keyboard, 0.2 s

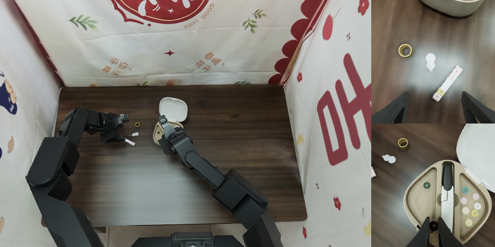R -59 1168 456, -32 81 49, 83 0 55, 9. L -244 1196 486, 50 86 10, 20 0 -98, 59. Camera 1254, 1 91 40, 100 -1 0

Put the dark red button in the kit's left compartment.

R> a25 f10 w14 q2 x6
